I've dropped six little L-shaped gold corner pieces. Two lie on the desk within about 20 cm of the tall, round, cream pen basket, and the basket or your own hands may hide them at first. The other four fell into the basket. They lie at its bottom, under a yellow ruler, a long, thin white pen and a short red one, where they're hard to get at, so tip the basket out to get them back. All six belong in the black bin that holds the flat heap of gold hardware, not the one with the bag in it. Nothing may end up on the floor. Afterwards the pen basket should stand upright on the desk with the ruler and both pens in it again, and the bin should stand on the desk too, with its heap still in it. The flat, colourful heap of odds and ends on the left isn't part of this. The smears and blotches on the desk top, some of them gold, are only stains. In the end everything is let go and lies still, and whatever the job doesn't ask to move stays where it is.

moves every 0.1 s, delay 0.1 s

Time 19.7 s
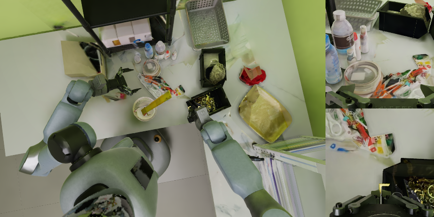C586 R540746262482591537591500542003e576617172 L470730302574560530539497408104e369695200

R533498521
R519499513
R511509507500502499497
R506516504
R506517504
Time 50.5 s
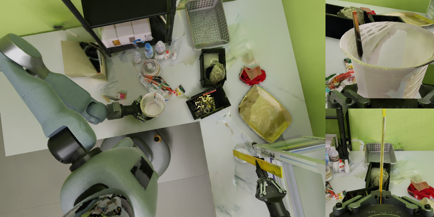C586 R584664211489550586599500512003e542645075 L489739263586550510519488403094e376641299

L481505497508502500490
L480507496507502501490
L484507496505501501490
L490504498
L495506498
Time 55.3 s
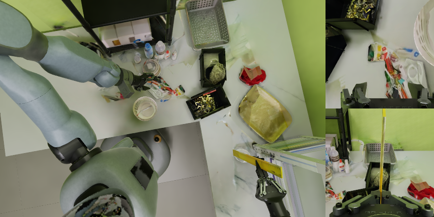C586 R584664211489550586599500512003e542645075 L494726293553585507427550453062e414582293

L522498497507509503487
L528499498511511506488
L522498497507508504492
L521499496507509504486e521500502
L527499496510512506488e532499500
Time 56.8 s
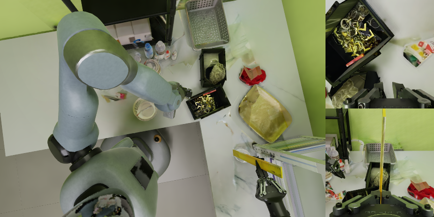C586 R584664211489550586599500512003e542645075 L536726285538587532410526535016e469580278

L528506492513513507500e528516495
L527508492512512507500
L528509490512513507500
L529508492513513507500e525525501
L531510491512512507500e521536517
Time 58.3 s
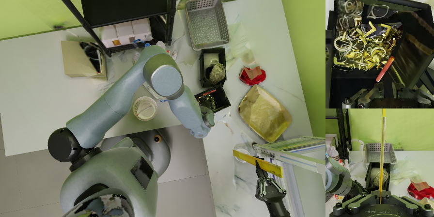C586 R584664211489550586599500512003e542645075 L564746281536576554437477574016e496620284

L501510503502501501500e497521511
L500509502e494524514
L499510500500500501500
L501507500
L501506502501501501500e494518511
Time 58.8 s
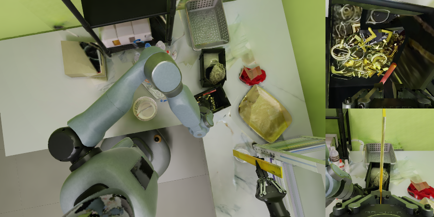C586 R584664211489550586599500512003e542645075 L565750283536575556438475574016e495628287

L500507501e492523514
L498507500
L500503499
Le497506503
Le497505503
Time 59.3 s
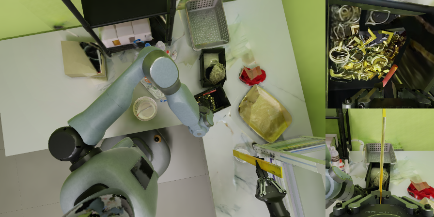C586 R584664211489550586599500512003e542645075 L566752283536574556439474575016e493633290

L498501499
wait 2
L498502500
L496503501
L494504502e492512509
L493505502e490515511
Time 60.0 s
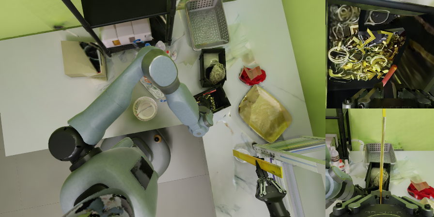C586 R584664211489550586599500512003e542645075 L565752284537574556439474574016e492635292

L492507500
L495504498
L496504499
L496505499e494512505
L496507500e493514506
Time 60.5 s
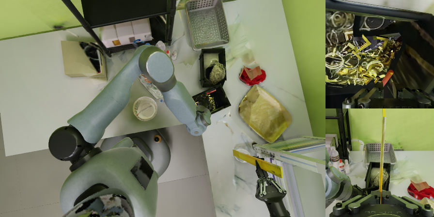C586 R584664211489550586599500512003e542645075 L563754284537574556439474575016e489639294

L495507500
L497506500
L498506500
L499506500
L499505501
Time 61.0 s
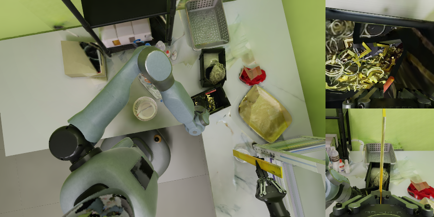C586 R584664211489550586599500512003e542645075 L562756284536575556439474575016e488642296

L499505501e497509502
L499504501e497508502
L498503500
hold
hold
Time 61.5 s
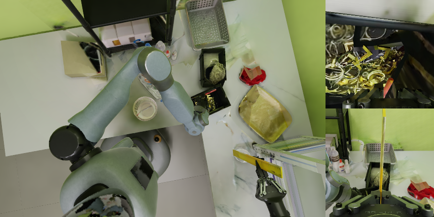C586 R584664211489550586599500512003e542645075 L562758284536575556439474575016e487644296

L501501498498500499500
L503502494496500497500
L504502493494501496500
L503502491494501496500
L501502494496500497484
L500502495498501499485
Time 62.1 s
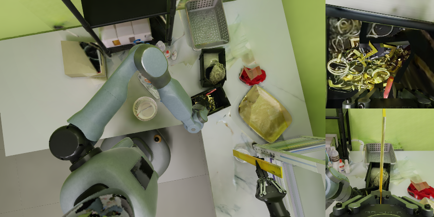C586 R584664211489550586599500512003e542645075 L564758282541576550437483576009e484645298

L499501497500501500492
L499501498500500500494
L499501498500500500494
L499501498500501501494
L496486493
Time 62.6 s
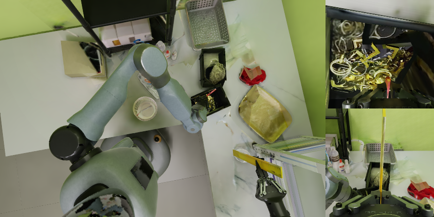C586 R584664211489550586599500512003e542645075 L564758282541576550437484576008e484644299

L494470489
L498476490
L500492495
L498501499
L498501499
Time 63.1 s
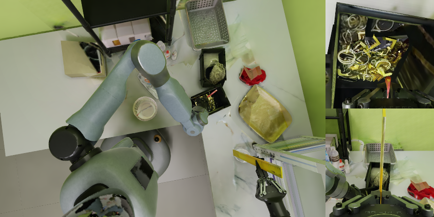C586 R584664211489550586599500512003e542645075 L563750279541576550438484577008e483640299

L498501499
L498501499
L498501499
L498501499
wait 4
L494484492499499500494
L488468484498499500494
L484461476491497501494
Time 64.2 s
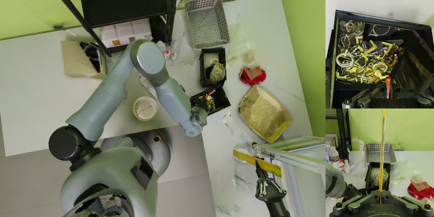C586 R584664211489550586599500512003e542645075 L559745277540577550437484576008e480638301

L477466475486495503494
L473469481485493502494
L470472483484493503494e470475514
L469477487485493503494e469475512
L473477492488493502494
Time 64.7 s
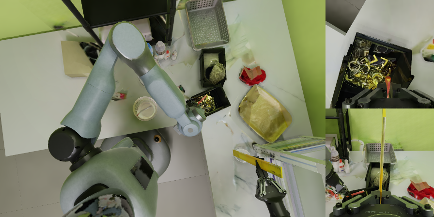C586 R584664211489550586599500512003e542645075 L545732268529590533429498570008e469629307

L479486494491495502494
L480485494491495501494
L473484494489494502494e467488509
L478486496491495502494e472486505
L478486497491495502494
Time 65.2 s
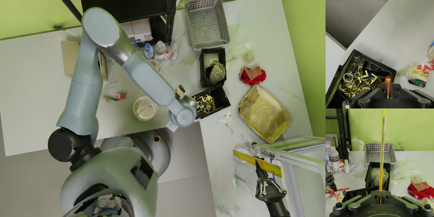C586 R584664211489550586599500512003e542645075 L531725265521596518421506561008e453624313

L472486495489494503494
L479486496491495501494
L478486495491495501494
L472484494489493502494e462494502
L478486496491494502494e468492500
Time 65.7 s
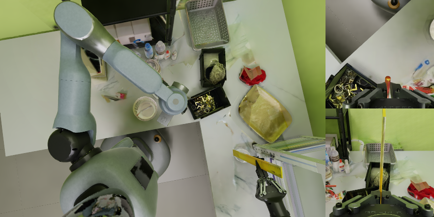C586 R584664211489550586599500512003e542645075 L516718262514599499413513548008e434624316

L478487496491495502494
L472486494489494503494
L478487496491495502494
L480486495491495501494
L474484493489493502494e461502493
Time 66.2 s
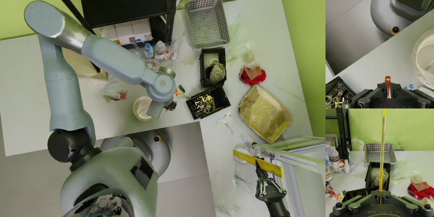C586 R584664211489550586599500512003e542645075 L505712260510598485409515538008e418624315

L479486495491495502494e469499493
L479488496492495502494
L477488495491494503494
L478490495491495502494
L488494497495497501494
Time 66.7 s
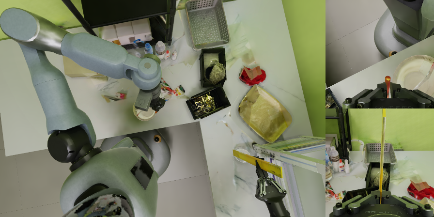C586 R584664211489550586599500512003e542645075 L491705257508594467404516524008e401627311

L490496498496498501494
L489495498496498501494e485500494
L489495499496497501494e484500493
L491496499497498501494
L493497499497498501494
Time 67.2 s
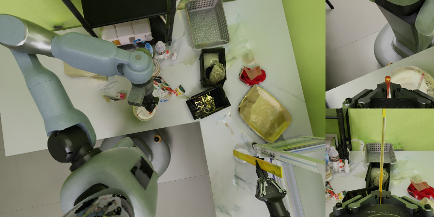C586 R584664211489550586599500512003e542645075 L486703256507592461403515518008e393629309

L495498499497498500494
L495498500
L494498499498499500494
L495497498498499501494
L496498499e496498497
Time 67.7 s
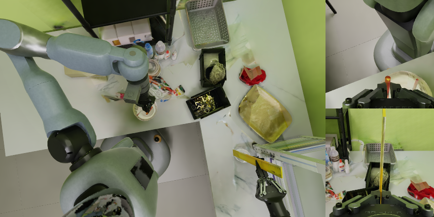C586 R584664211489550586599500512003e542645075 L483702255507590457402515515008e389631307

hold
hold
hold
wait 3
L500515500
L500530500
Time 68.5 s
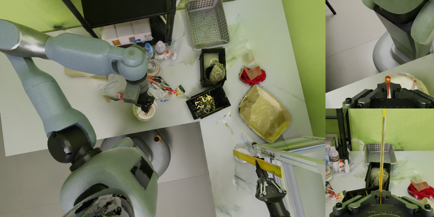C586 R584664211489550586599500512003e542645075 L483703255508590457402515515007e388631306

L497528498
L497527497
L498533498
L496528497
L497528498
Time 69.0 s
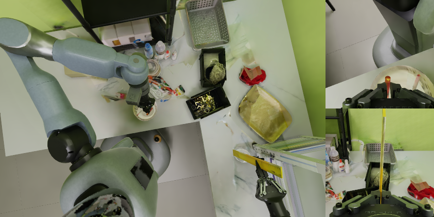C586 R584664211489550586599500512003e542645075 L482718254507590457402515515007e390633308

L499531500
L497527500
L498522500
L499520501
L498519501
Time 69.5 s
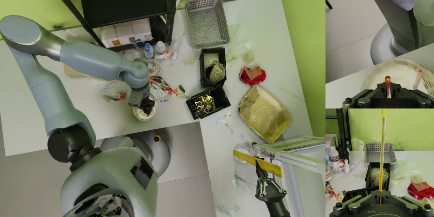C586 R584664211489550586599500512003e542645075 L482731254508590457402516515007e393633309

L499514501
L499511501
L500510502
L499509502
L499508501
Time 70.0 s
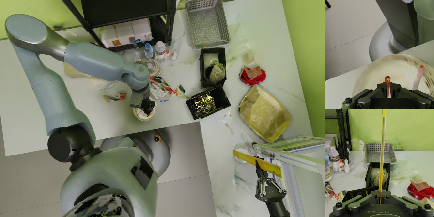C586 R584664211489550586599500512003e542645075 L482736254507590457402515515008e396634310

L499508501
L499508502
L500508502
L500506501
L499503501500500500514
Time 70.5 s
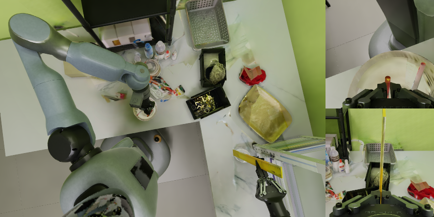C586 R584664211489550586599500512003e542645075 L482739253507590457402515515008e397634311

L500502502500500500508
L500502502500499500505
L500501502
Le503497501
Le503496501
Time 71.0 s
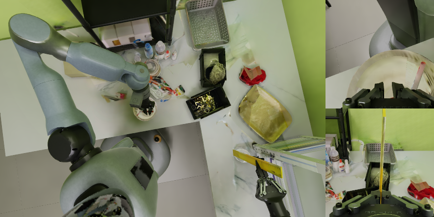C586 R584664211489550586599500512003e542644075 L481739254508590456402516514015e397634311

hold
hold
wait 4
R496499514501497499497 L500490501
R492499529501494499498 L501479501
R490500536500492499498 L502473501
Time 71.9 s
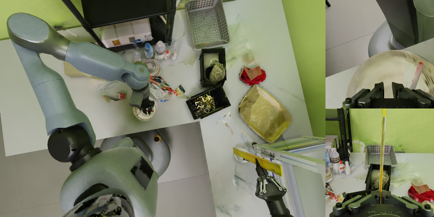C586 R583663217486549586599499516003e546642077 L481736254507590456402515514015e396633310

R496500522500496500497 L502482501
R496500522500496500498 L502483501
R494500530501494500498 L501477500
R490500536500492499498 L502472501
R496502521500496500498 L501482501
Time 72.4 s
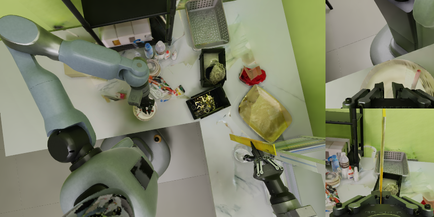C586 R579662232477548585596498527003e557633087 L482724255507590456402515514015e392632308

R494501522500495500498 L502483501
R491501529500494500497 L501478500
R486500535500492499497e524493532 L502473501
R493500521500495500498e515500520 L501483501
R489500520500494500497 L493488504
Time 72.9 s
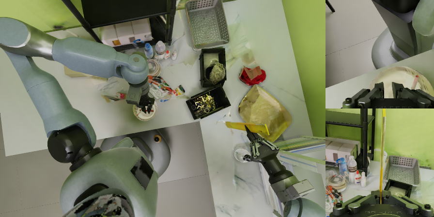C586 R574662244469548582593497537003e566628099 L483715255508590457402515514015e388633306

R484499525501493500498 L483489506
R477498531501490499498 L481487507
R488500518500494500497 L489491504
R484498515500494500497 L484495505
R476497517500492500497 L473497509
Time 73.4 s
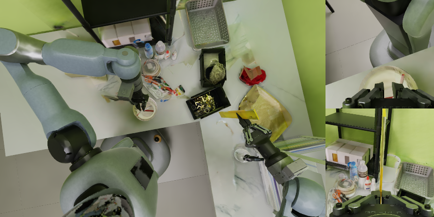C586 R566662255460547578588496548003e572626111 L474710258507590456402515514015e378639300

R467497522500490499498 L470498511
R481498514501494499497e508504516 L483498507
R479498508501494500498e506507512 L481499506
R471498507500492500497 L472499509
R462497509500490500497 L463499511e472474469
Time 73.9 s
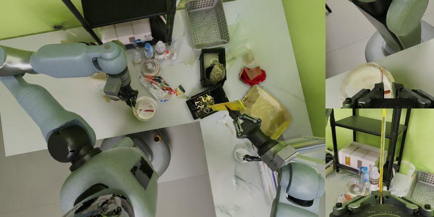C586 R553660262450547572580495559003e576625119 L463709263509590456403517515015e367643290

R474497505500493500497 L472500508e482479479
R475497501500494500498 L476500507
R468497500500493499497 L473499509
R458496499500491499498 L468498512
R472497499500494500498e503506508 L479499508
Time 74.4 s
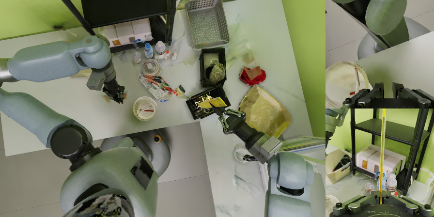C586 R540659263442548566573494568003e577624124 L450708267508590456402516515015e358635279

R474498498500495500498e503508506 L492500504
R468499495500493500497 L498500501
R460498493500491499498
R473498496500494500497
R473498495500495500498
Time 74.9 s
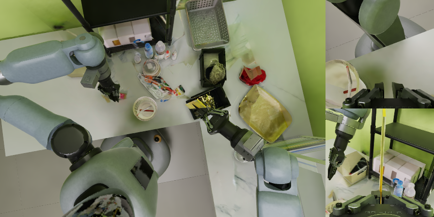C586 R524658261435548559564494576003e579625128 L446708268508590456402516514015e355631275

R468499492500494500497
R460498490500492499497
R474499494500495499498e502505507
R474499493500495500498e503506507
R468501491500493500498
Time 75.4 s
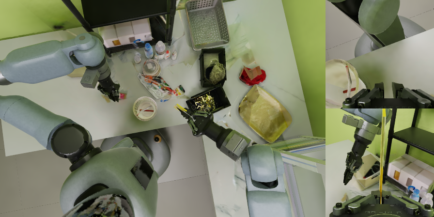C586 R511657258430548553558494581003e579625131 L446708268508590457402516514015e355631275

R460501489500492499498
R474501493500495500497
R475502492500495500498
R469503491500493500497
R460504487500491500497
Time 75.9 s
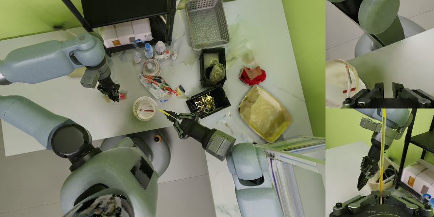C586 R496658254425549545548493587003e580625135 L446708268508590457402515514015e355631275

R475503492500495500497
R475505493500495500498e502506512
R469508493501493500497
R462511489500491499497
R476507493500494499498
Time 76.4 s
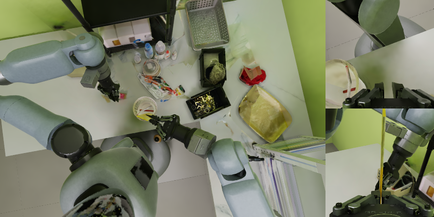C586 R481661250421549537538493592003e581627142 L446708268508590457402515514015e355631275

R484516496501496500497
R486528498502496500497
R486527495500496500497
R491527496
R496532498502500499497e502525501
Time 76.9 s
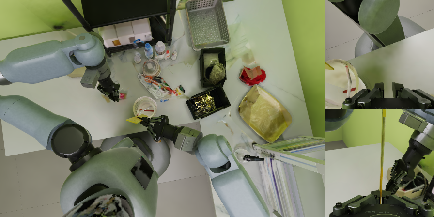C586 R475672249419549534533490594003e582631147 L446708268508590457402515514015e355631275

R497532497e502527500
R496530497501499501497
R498533499502500500498
R498531498
R498530498501500500498
